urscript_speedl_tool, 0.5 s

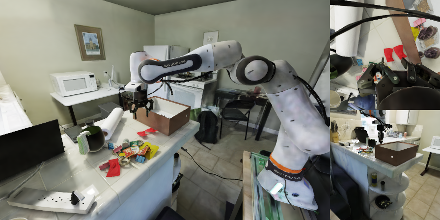R -129 354 670, 0 100 -1, 93 0 36, 64. Camera 471, 1 42 91, 100 -2 0

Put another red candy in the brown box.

speedl(in_tool([-0.016, -0.013, 0.031, 0.01, 0.00, -0.02]), a=5)
rq_move(70)
